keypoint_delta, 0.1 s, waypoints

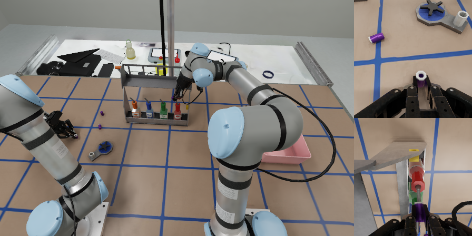R 1 733 733, -35 94 1, -4 -1 -100, 16. L -584 923 603, 63 77 -9, -14 0 -99, 16. Camera 949, 1 78 63, 100 -1 0

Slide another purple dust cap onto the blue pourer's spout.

R505510498500500486501500518 L531479495444537525439536494
